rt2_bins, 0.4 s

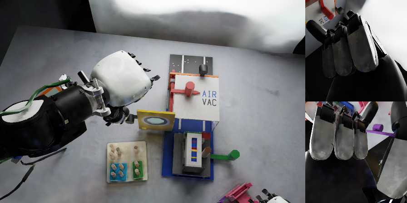R 209 -241 69, -19 17 -97, -70 -72 1, 21, tips 46 95 67, 50 47 71, 28 75 5, 41 72 -10, 52 72 -28. L 374 115 209, -11 -45 -89, 87 -48 13, 18, tips 36 -93 72, 37 -49 73, 22 -73 10, 36 -72 -4, 50 -71 -18. Camera 163 20 731, 40 9 -91, 21 -98 0

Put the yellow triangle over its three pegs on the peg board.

0 132 125 111 131 128 128 206 128 128 128 128 128 128 128 128 128 128 128 128 128 128 128 128 128 128 128 128 128 192 128 128 128 128 128 128 128 128 128 128 128 128 128 128 128
